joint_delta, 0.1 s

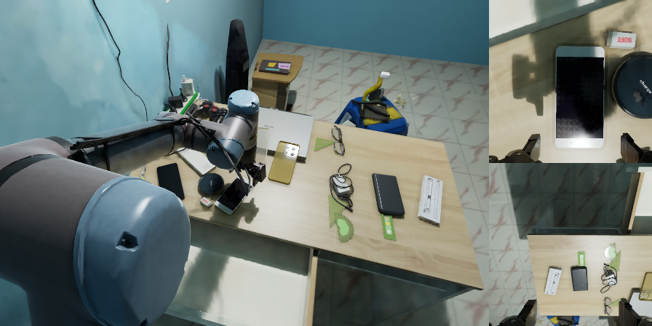R joints -73 -53 -113 -77 81 16, 370 -382 425, 50 -1 -87, 2 100 0, 88. L joints -94 -123 -90 -58 90 18, 647 128 52, 0 0 -100, 36 93 0, 88. Camera 151 7 762, 61 15 -78, 24 -97 1

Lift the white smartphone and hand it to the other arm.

L500499499501500500500
